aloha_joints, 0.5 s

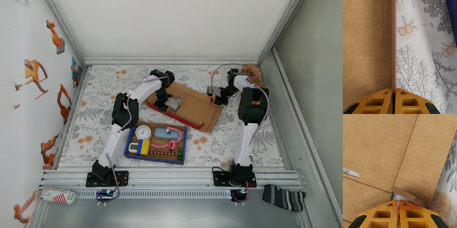R joints -2 131 99 -56 -26 -84, 441 -260 16, 5 44 -90, 99 -15 -2, 0. L joints -34 144 129 -82 14 85, 365 29 38, -22 -17 -96, -88 46 12, 2. Camera -179 -1 946, 50 0 -87, 0 -100 0
[-0.600, 2.506, 2.252, -1.436, 0.247, 1.491, 0.03, -0.029, 2.280, 1.722, -0.983, -0.458, -1.467, 0.00]

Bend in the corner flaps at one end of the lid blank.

[-0.600, 2.506, 2.252, -1.436, 0.247, 1.491, 0.00, -0.142, 2.223, 1.859, -1.219, -0.484, -1.609, 0.43]
